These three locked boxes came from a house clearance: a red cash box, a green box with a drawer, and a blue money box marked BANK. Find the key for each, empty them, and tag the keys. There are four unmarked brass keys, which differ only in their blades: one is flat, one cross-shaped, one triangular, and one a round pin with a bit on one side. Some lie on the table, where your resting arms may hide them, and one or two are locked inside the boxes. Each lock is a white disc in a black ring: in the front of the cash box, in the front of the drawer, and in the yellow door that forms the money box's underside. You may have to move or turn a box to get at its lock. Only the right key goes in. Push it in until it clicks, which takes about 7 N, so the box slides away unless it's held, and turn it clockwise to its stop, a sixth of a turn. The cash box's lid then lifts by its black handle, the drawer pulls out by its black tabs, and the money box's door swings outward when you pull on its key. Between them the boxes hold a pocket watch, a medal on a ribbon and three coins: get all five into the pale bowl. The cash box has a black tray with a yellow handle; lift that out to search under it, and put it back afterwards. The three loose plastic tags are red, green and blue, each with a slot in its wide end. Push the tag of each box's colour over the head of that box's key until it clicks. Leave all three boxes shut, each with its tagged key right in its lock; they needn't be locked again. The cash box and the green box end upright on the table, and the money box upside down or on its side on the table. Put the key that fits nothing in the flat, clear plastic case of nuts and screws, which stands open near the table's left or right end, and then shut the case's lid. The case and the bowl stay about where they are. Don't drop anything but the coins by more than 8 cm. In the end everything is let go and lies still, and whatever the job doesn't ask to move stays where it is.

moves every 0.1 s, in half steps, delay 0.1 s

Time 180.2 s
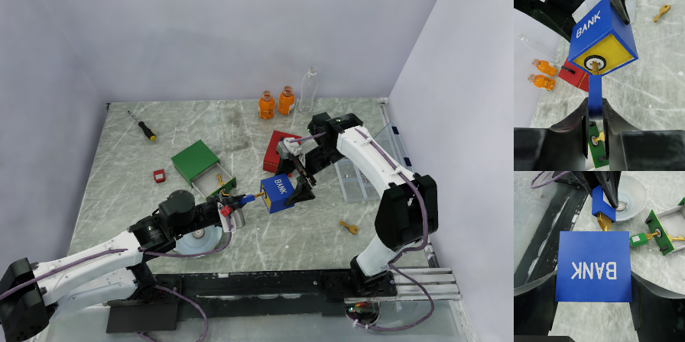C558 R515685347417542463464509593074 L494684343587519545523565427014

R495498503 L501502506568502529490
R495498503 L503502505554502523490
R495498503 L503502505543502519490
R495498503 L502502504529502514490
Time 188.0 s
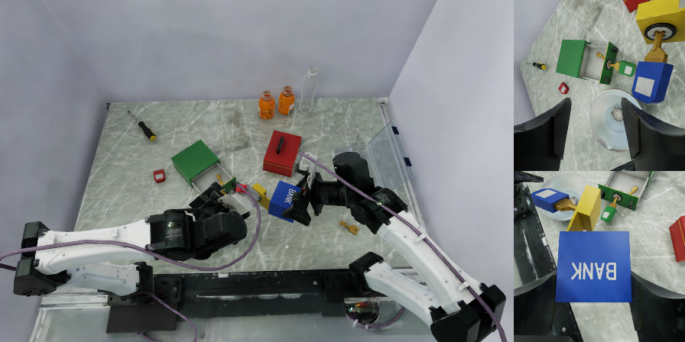C558 R521685341417549528538512592074 L473680343515552584578546458062

R499496503 L376564548442428482500
R479490497498504514490 L383564540443426479500
R461484493497510526490 L390568534443426479500
R437484486491516531490 L394570530442426477500
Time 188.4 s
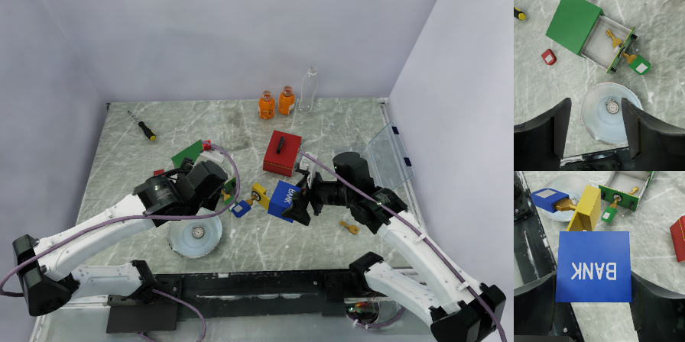C558 R519684340416546528538515591074 L460685355500569572596521481062

R428486484484524530490 L398570524443424475500
R407490492475536530490 L402568519444422472500
R393496499468546529490 L406568513445420469500
R381512503462552532490 L409568509447420468500
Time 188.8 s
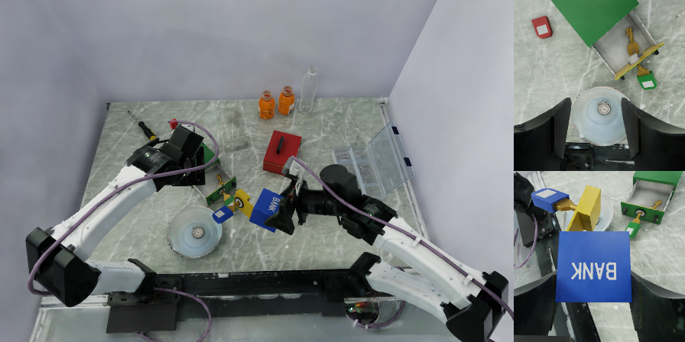C558 R504683332411539525538530588074 L449692366493584554599499515062

R381518507460558533490 L411568504447418466500
R383518515463562538490 L415568499447416466500
R382514518466564544490 L419568498448414463500
R384512519471564550490 L425568497448414463500
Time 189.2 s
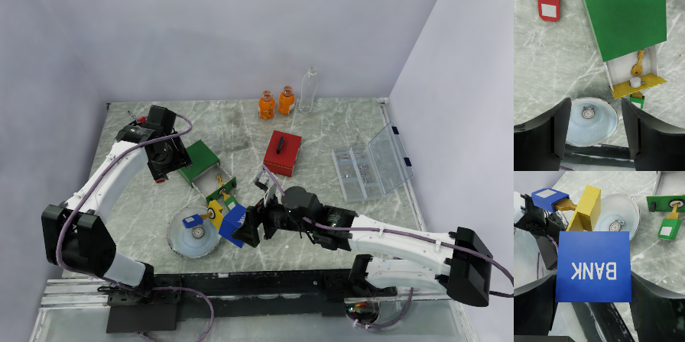C558 R485693326414540530549550572074 L438700375496592538584483552062

R389512519475562553490 L426568494447412461500
R406506522481556552490 L429568492448412459500
R421498525484552550490 L433566491448410459500
R442484531485546541490 L437568489449410456500
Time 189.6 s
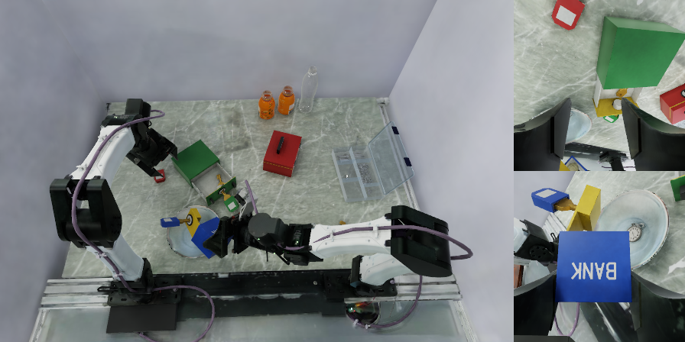C558 R469704322416536541554565554074 L428708383506597525552476582062

R454476534485540534490 L439568490449410456500
R463462543473534513490 L444570490450412453500
R464450549462528499490 L446570491453412454500
R467446556446524482490 L454564489457422459500
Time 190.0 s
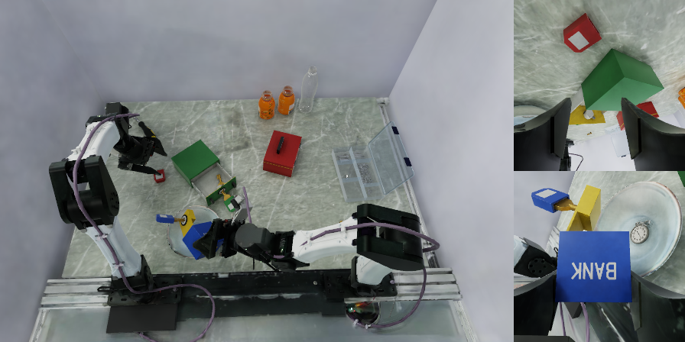C558 R462704323419538545556573539074 L419717390520596518510480597062

R480468559435518463490 L463558487459430462500
R496502555426514445490 L471546483465444470500
R505536542420506432490 L477538476468454476500
R518556527418502429490 L485528465470470484500
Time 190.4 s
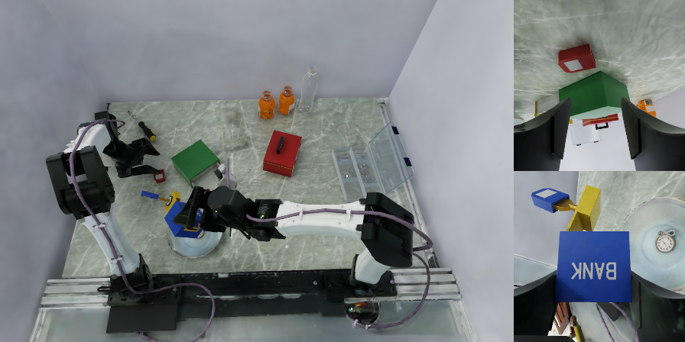C558 R452693334426558535565575512074 L415723395531593519481486597062

R526558516418500429490 L491524455470480488500
R533550508428500435490 L495524449470486493500
R536540505436500442490 L493522445471488494500
R542532495449500451490 L493522445469490495500
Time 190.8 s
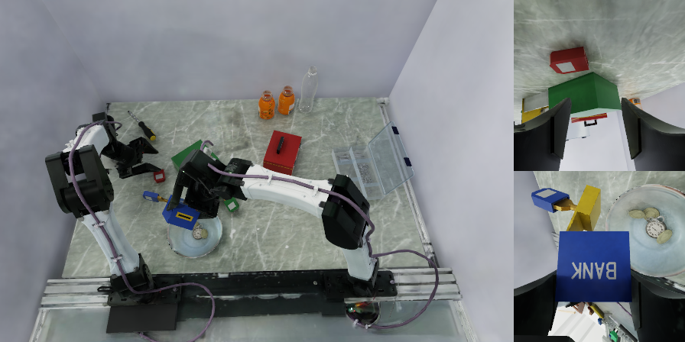C558 R449698340444582510582557490074 L414723396533592521476487596062

R544524490460500459490 L492524444469492495500
R547518486473500469490 L493522445471492496500
R543510488482500478490 L497520448474494497500
R539506492489502483490 L502514454477498498500
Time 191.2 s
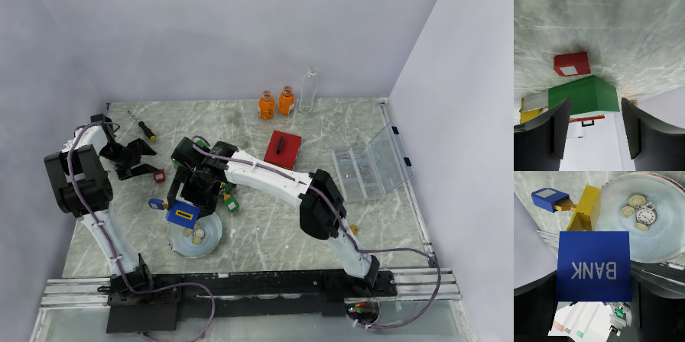C558 R450700339455589496588544483074 L412724395533593518472491596062

R532502498496502487490 L507512459481500498500
R526502503496502488490 L508510467484500499500
R523500506499504489490 L508508476488500499500
R521500505500502491490 L505504487493500499500
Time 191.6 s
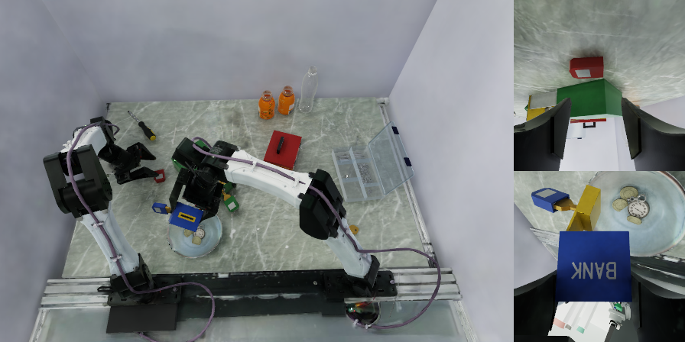C558 R452700338457590494589541482074 L413726390533594511471499596062

R516506505501502493490 L505502496
R513508503501502493490
R505506502
R504504503
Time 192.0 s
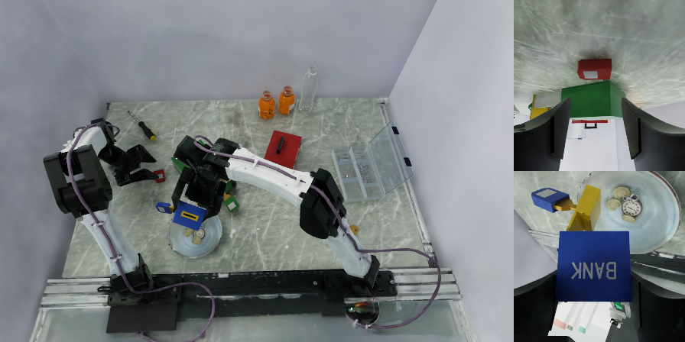C558 R454700339460591493590538481074 L413726389533594510471500596062

hold
hold
hold
hold
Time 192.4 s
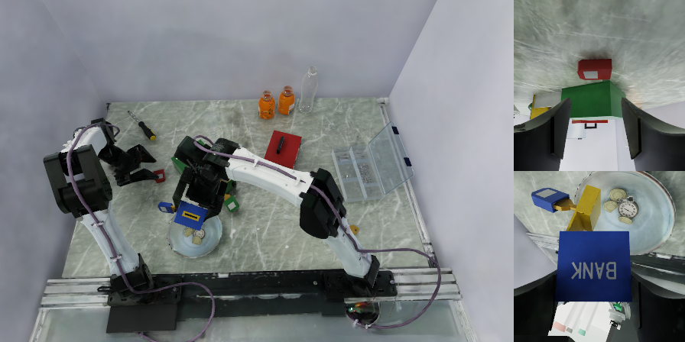C558 R455700339461592494591538480074 L413726389533594510471500596062

hold
hold
R496498500
R496500500
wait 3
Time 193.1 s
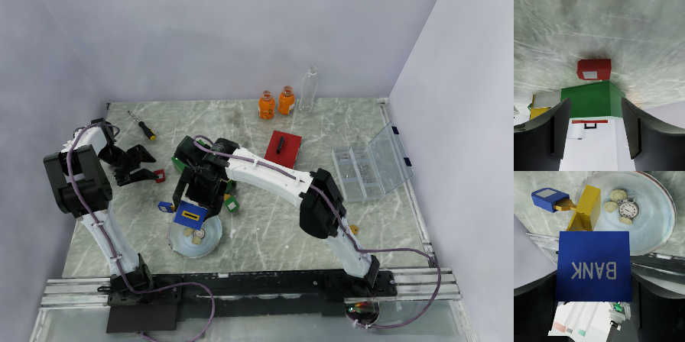C558 R454701339461592494591538480074 L413726389533594510471500596062

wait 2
L504518498
L505538497501500497500
L505554497
L503560501
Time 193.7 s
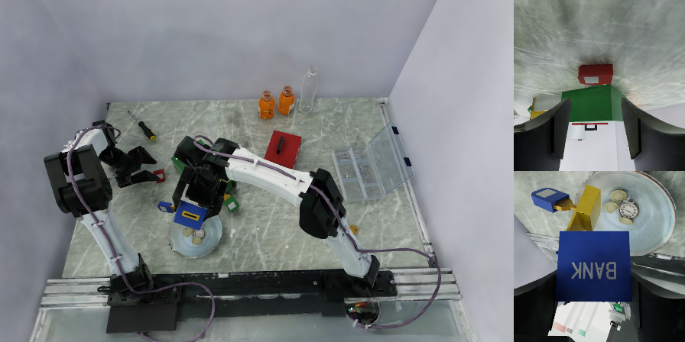C558 R454701339460592495590538481074 L413731388534594509471501596062

L500546509
L498534514506500499500
L498516514507500501500
L499506512506500499500
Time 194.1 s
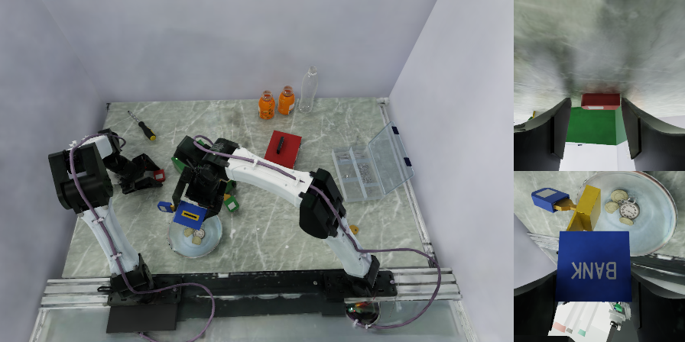C558 R454701339460592495590538481074 L414737388534594509471502596062

L501500506
hold
hold
hold
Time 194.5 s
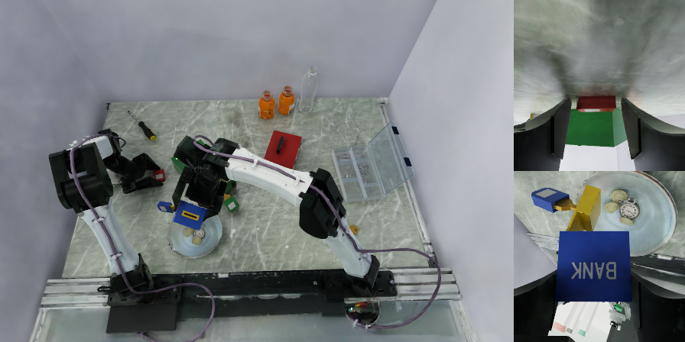C558 R454701339460592495590538481074 L413738389534593510471500596062

L501498502502500499460
L501498502500500500460
L500498500500500500460
L500498500500500500460
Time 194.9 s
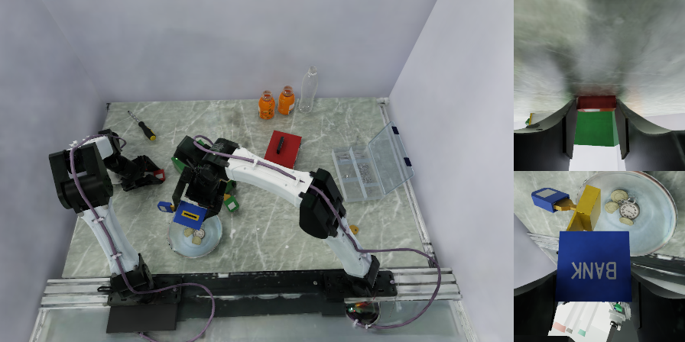C558 R454701339460592495590538481074 L414738389534593511471500596044

L498498501500500500460
L500498500500500500460
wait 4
R521494497503484505490 L500490500
R542492495506470508490 L500482500
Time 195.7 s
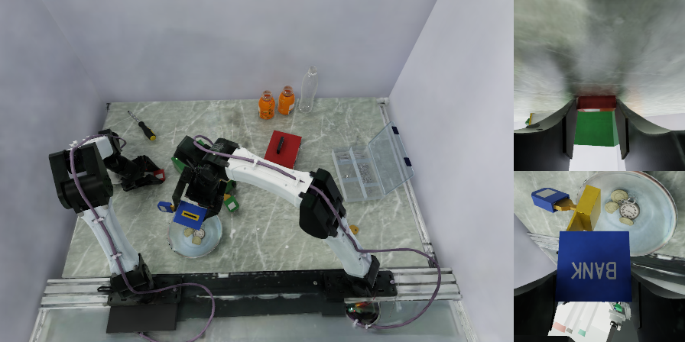C558 R454701339460592495590538481074 L414738389534593511471500596044

R570488497513446514490 L500460500
R595474502519430520490 L499440498
R597454517527416531490 L497422499503506510490
R589448523533408540490 L494406505509510518490
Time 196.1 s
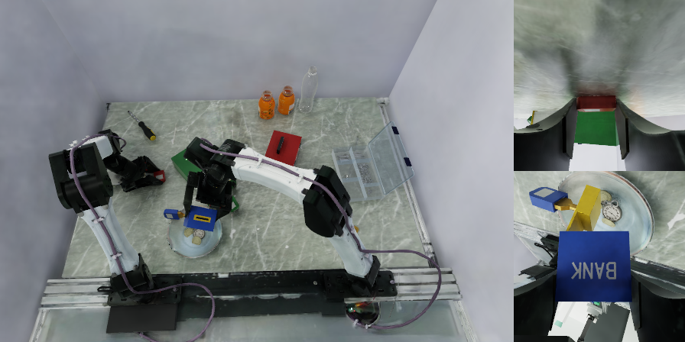C558 R464703340459591488591542505074 L414736387536593508471503596044

R578458526537404544490 L486406507514524538490
R570474524537402544490 L482416504518534554490
R564484526538402546490 L478434500518544569490
R558486532541404547490 L471446496519550580490
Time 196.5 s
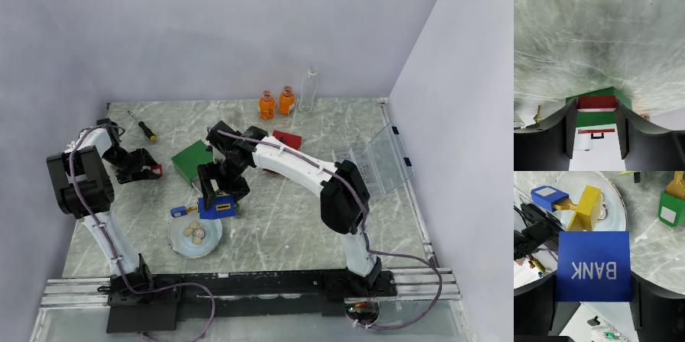C558 R473701346451585484575551542074 L414727388523597510480495598044

R551484540543406552490 L462454494521550588490
R545480542547408555490 L454464493521548592490
R535480545548412557490 L449472496521544597490
R527484547551414558490 L445472505522540599490
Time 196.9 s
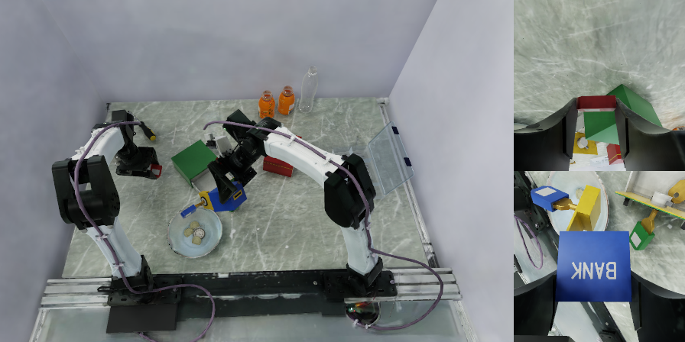C558 R481701357441578478536550579074 L413723385487598515511486598044

R518488549552418559490 L440470514525536601490
R509492554553420558490 L438466519529532604490
R497494562554424560490 L435466523532526605490
R489498568557426561490 L435462526534520606490
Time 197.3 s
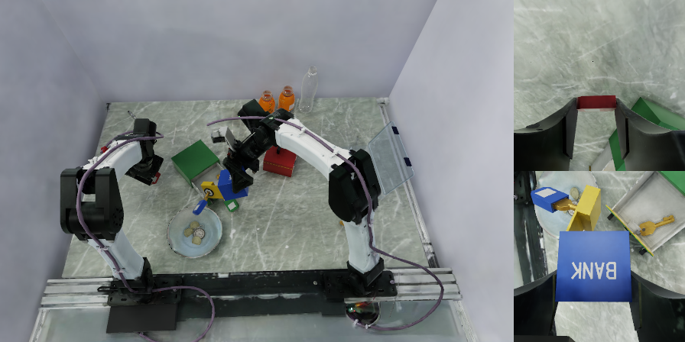C558 R484701367432569475495530595074 L410725382454584527537491592044

R480494572557432561490 L439462530536512600490
R475490570558436563490 L443458533537504593490
R467484563552444557490 L449462536536498578490
R462482554546452553490 L454474534534494566490
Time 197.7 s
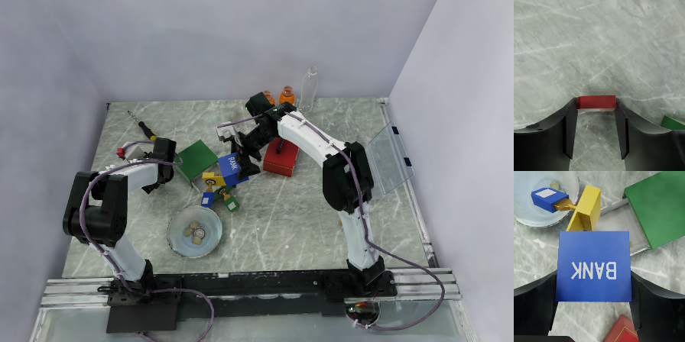C558 R482703381424560473465497594074 L406727382429557541550499587043

R466482539535462543490 L464498527526492548490
R472482525525468537490 L472512520520492532490
R484482508511478528490 L482504522518492522490
R491480495503484521490 L486502518516494514490
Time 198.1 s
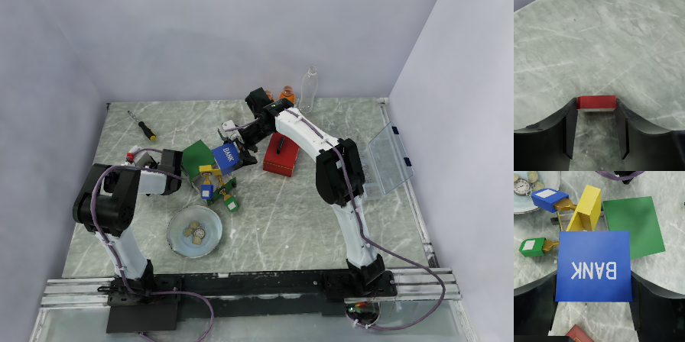C558 R477703389420554473454475585074 L402731385421542544548501587043

R500484487496490515490 L490502507508496512490
R499484485493492512490 L492502502504496509490
R501484484490494512490 L493502499501498506490
R501484484490494512490 L495502498
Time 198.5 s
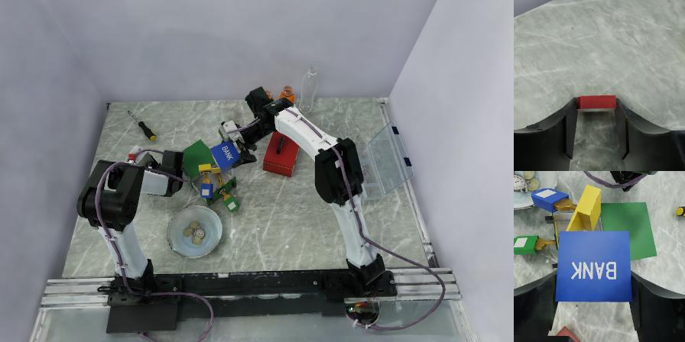C558 R477703389420553472452472583074 L402731386419538544547498588043

R502486486489496510490 L496502497
R502490486490496507490 L496502497
R503494487493498504490 L496502495
R501498488 L496502495
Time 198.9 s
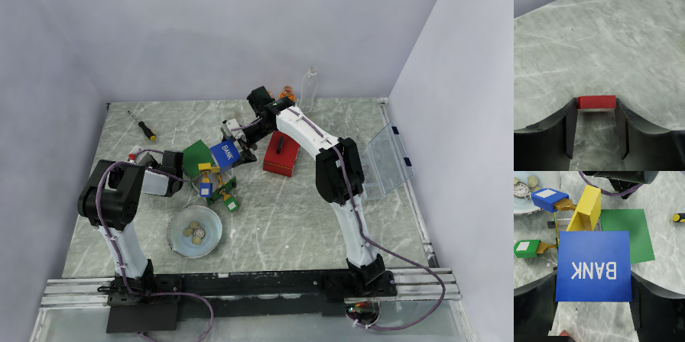C558 R477701388418548469452472583074 L401731386418537544547498588043

R501500493 L497502495
R500502496 L497502495
R503502496 L497502495
R501502497 L498502496
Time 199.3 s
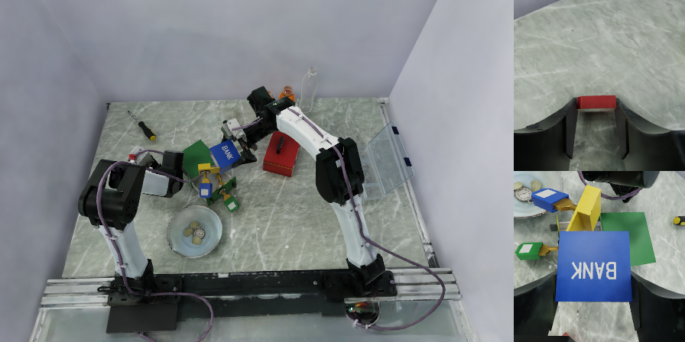C558 R477701387418547468452472583074 L401731386418536544547498588043

R501502497 L498502496
R501502497 L498502496
R501502497 L498502496
L498502496
L498502496
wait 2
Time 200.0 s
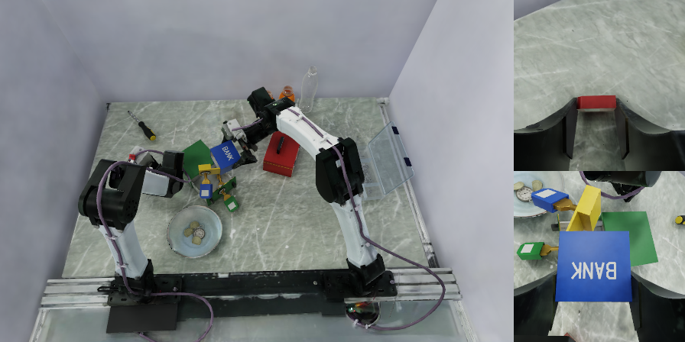C558 R477702387418547468452473583074 L401731386418536544547499588043

L501502497498500501520
L501502497498500501520
L501502497498500501519
L500494504
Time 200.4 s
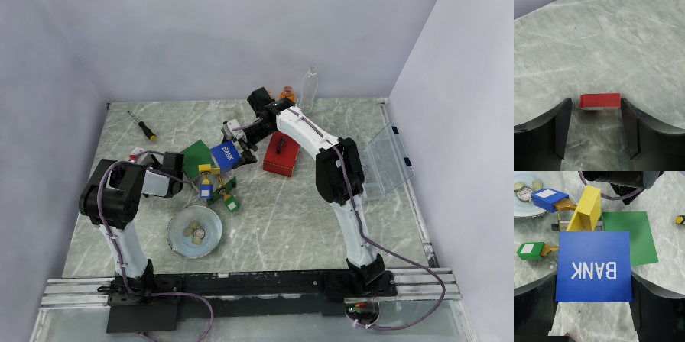C558 R477702387418547468452473583074 L401733384418538542547504588062

L502484513510500497500
L502484513510500497500
L503484514510500497500
L503484514508500498500
L503484514508500498500
L502460513508500498500
L504436512508500498500
L508406507507502496500
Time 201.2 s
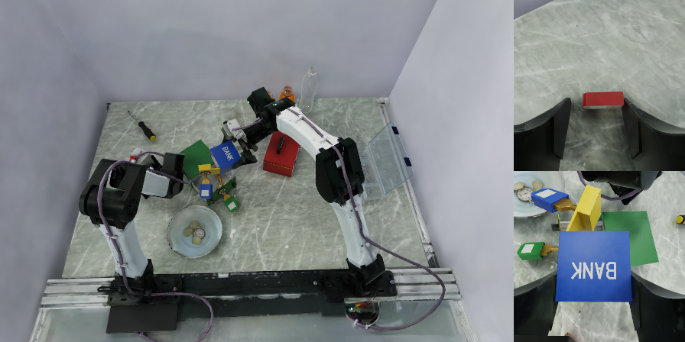C558 R477702387418547468452474584074 L401731384418537543547501588062

L512392501503504496500
L535398485500516491500
L560414468497530486500
L598428450496550478500
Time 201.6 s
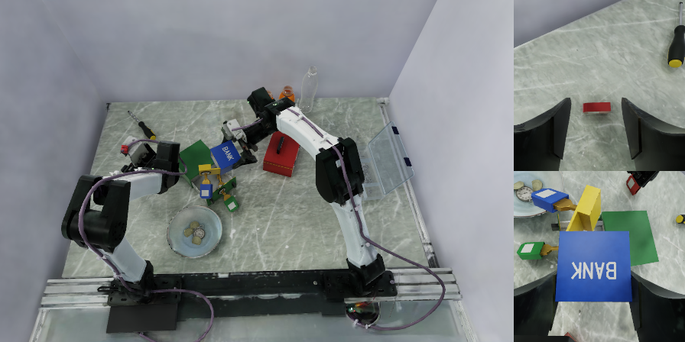C558 R477702387418548468452474584074 L404712385421536550551492586062

L620438436493562472500
L636454427489572470460
L644462427488576470460
L650476429487580469460
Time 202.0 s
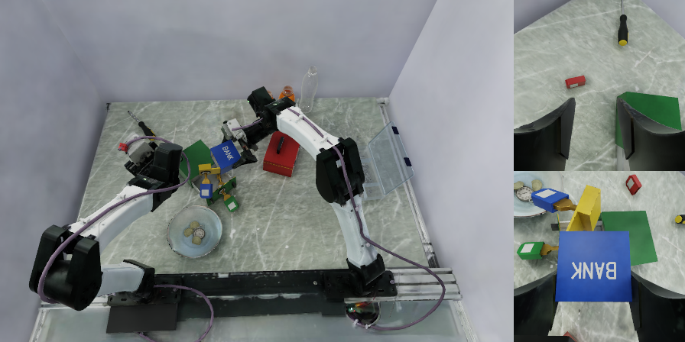C558 R477701387418548468452473584074 L421697379443539572570478568038

L655486430485584469476
L653494436488584470481
L653496440490582471494
L643504450491576473500
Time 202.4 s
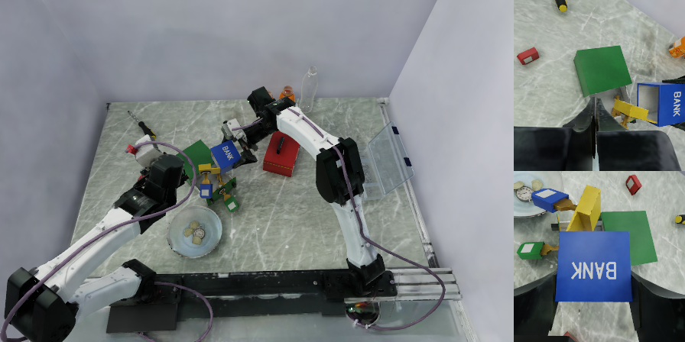C558 R477701387418548468452473584074 L446687369487543589587461531000

L630510456493570477500
L608520471495558480500
L594518483497550481500
L566522508501536484500
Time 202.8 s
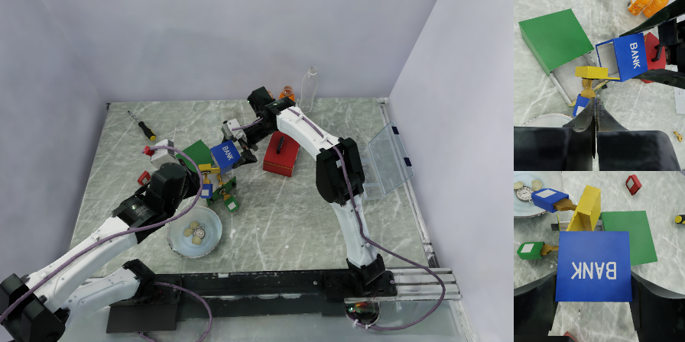C558 R477701387418548468452473584074 L461689364516545588588453508000

L543526528501526488500
L526530539501518493500
L511528541502512495500
L513512527504512494500
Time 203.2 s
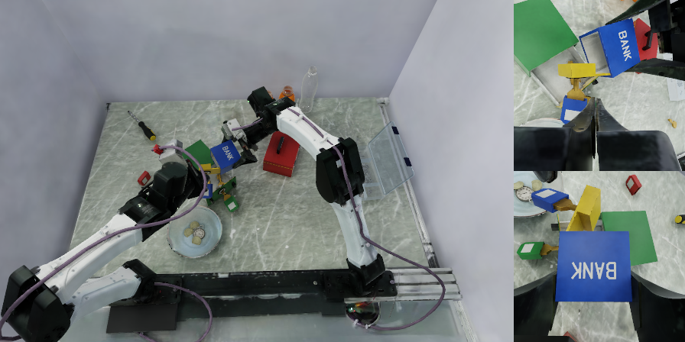C558 R477701387418548468452473584074 L463693367523546586587451502000

L517504516504512494500
L517500507502510495500
L514502506501508497500
L512506505499506498500
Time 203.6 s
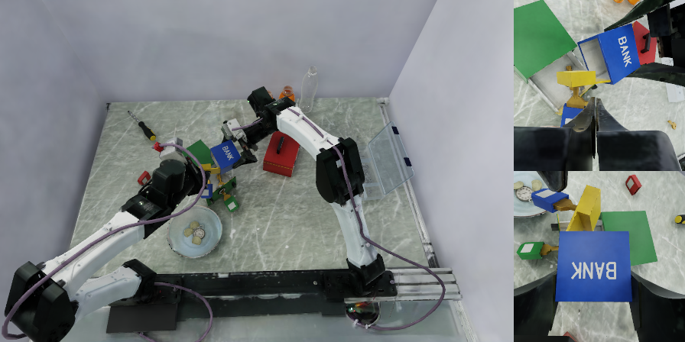C558 R477701387418548468452473584074 L464693369526544586586449499000

L510506506
L509506505
L505502502
hold
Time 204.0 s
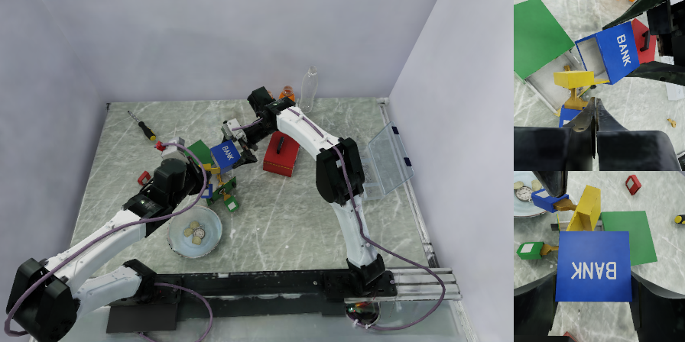C558 R477701387418548468452473584074 L465694369528544585586449498000

hold
hold
L497504499
L497504499
hold
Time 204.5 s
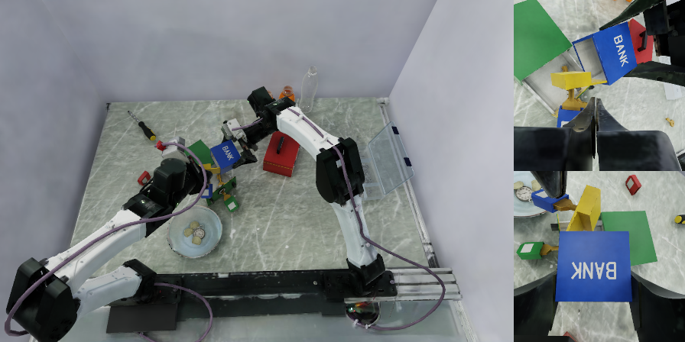C558 R477701387418548468452473584074 L466694369529544585586449497000

hold
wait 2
L495518509
L493534517502502499500
L493534526501512502500
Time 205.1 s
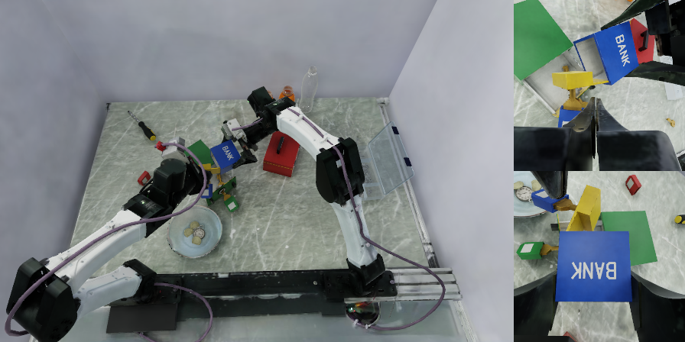C558 R477701387418548468452473584074 L465696370528544585586449498000

L496522529500524504500
L506490539500548509500
L513474545499568512500
L522466549495584518500
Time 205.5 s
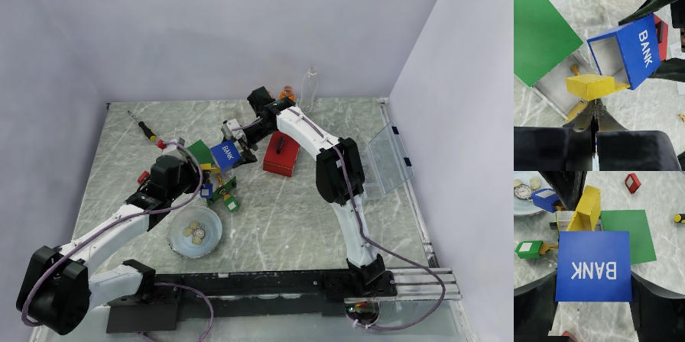C558 R477701388418549470452471583074 L462701375538549578587451489000

R500500491 L529464546495594521500
R503500487494498501490 L538466532498590519500
R499500485493498499490 L539468521499584516500
R498500483493496499490 L540472509501568511500
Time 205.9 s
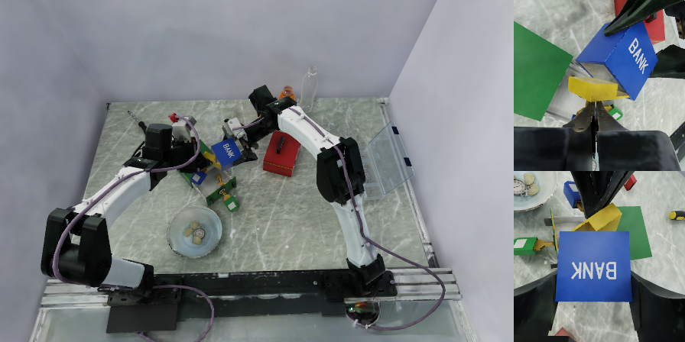C558 R478702389418549471453471584074 L464700384558559556581458460000

R497498484494496501490 L541472507502556508500
R495496489 L539470507504544503500
R490494494 L538468510505538502500
R489494496 L531468509506528499500
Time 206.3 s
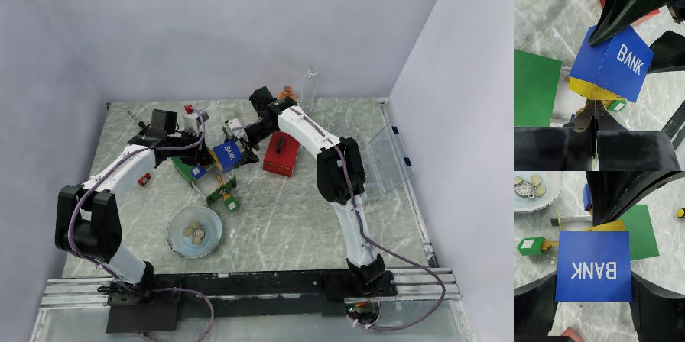C558 R479702388419550469453475584074 L467701385566564540573460445000

R490494498503498505490 L526468507507520496500
R490494498503498505490 L522468505509512496500
R490494498 L522468505508510494500
R491494500503498505490 L523468506508508494500
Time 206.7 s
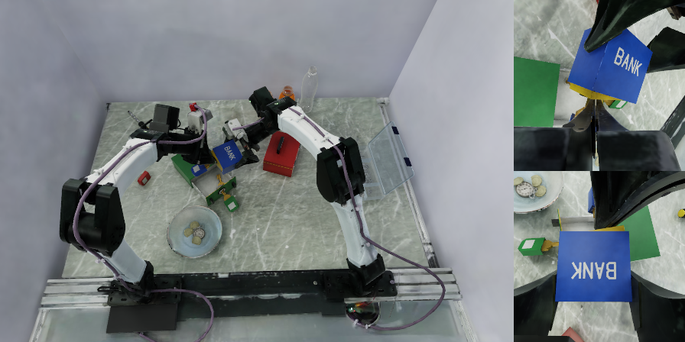C558 R479702388419549469453475584074 L467701385567565537571461442000

R491494500 L523468506508508494500
R494496501 L522470505505508493500
L520476504505506493500
L517482503504506494500
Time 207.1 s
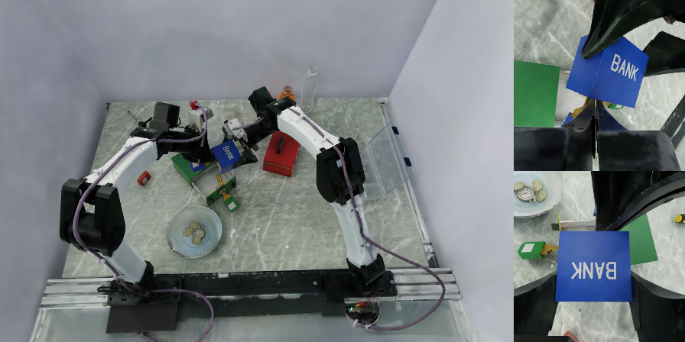C558 R477701387418547468452473584074 L468698386567564537570462440000

L517486503504506494500
L517486503504504494500
L517486503504504494500
L517484503505504493500
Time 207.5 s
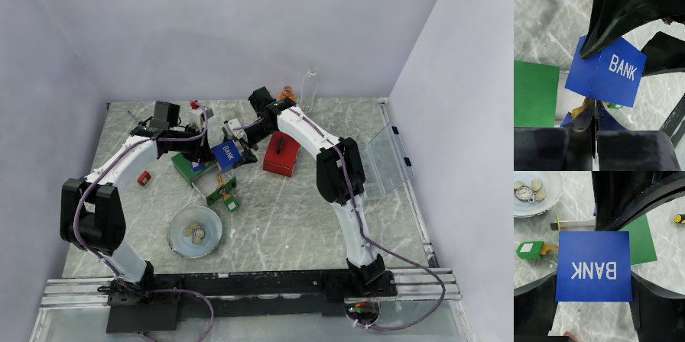C558 R478702387418547468453473584074 L468699386567565537570461440000

L515484504505504493500
L513486503505504493500
L513486503504504494500
L513486503504504494500
L513486503504504494500
L513488503504504494500
L512490501504504494500
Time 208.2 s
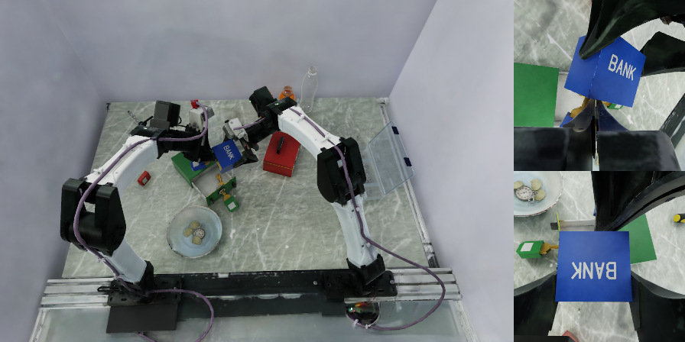C558 R478701388417547469453473584074 L468698386567564537570462440000

R497504499 L512490501504504494500
R497504499 L512490501504504494500
R497504499 L512490501504504494500
L512490501504504494500
R497504499 L510490502504502494500
R497504499 L510490502504502494500
R498504501 L510490502504504494500
R497504499 L510490502504502494500
R497504499 L512490501504502494500
R497504499 L498474492504504494500
R497504499 L485456483505506496500
R497504499 L472432474505506496500
L455414468504504498500
R500506500 L440422469506500499532
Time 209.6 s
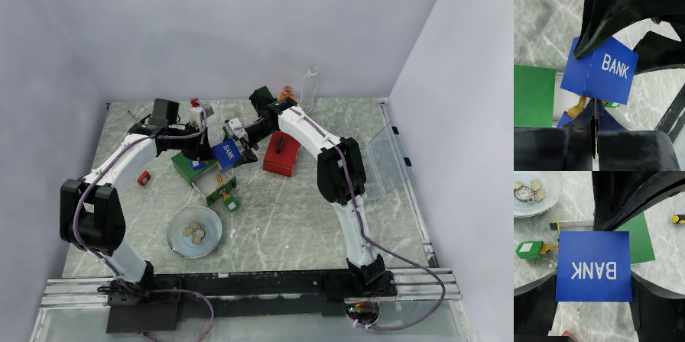C558 R477701388417547469453471583074 L469692385571561535566460436000

R503508501 L430450470504494505532
R513506514 L396524469496484515527
R522506523498506496490 L376578474489476523500
R525486541494522496490 L353616478492472529500
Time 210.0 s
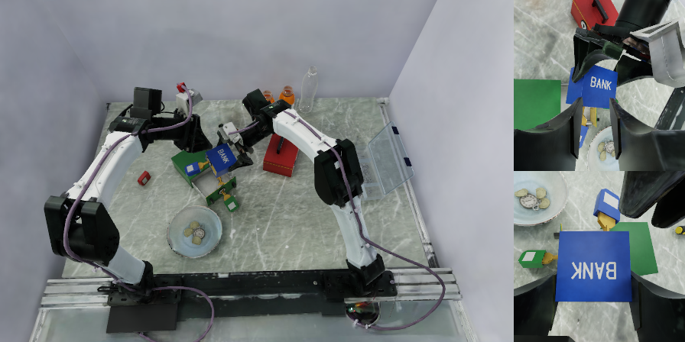C558 R474701384418546466450472582074 L463680385574553542563467430032

R519462553492534497490 L337632482497470530500
R508448570487552497490 L329632488504468531500
R499434580487566500490 L327626492510468533500
R496450600487584500490 L330620494511470532500
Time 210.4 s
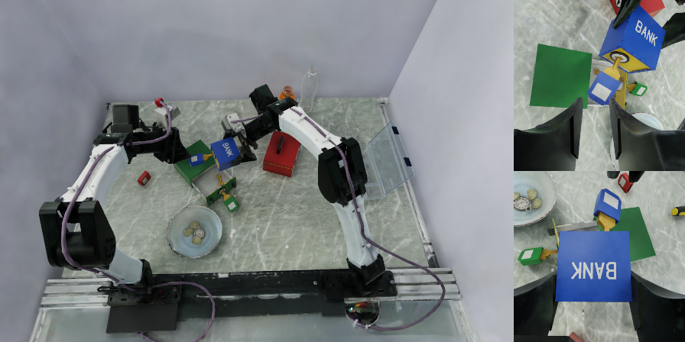C558 R477698390414546476465482592074 L443695386564556552573474437032

R497470620487596500490 L332618494512470534500
R497514640485606501490 L339614490511472532500
R497548653485612501490 L350618485507472528500
R500584649487610502490 L370614481501476524500
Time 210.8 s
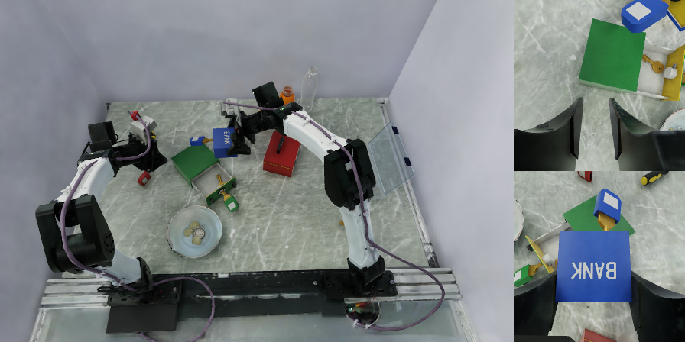C558 R477700401412548505503495600074 L422705390552553567582492443032

R500608645490604503490 L387610475496478520500
R496626627495588503490 L413594472493482517500
R498636608498574501490 L428582466491482513500
R498614581504554500490 L449572460485484510500
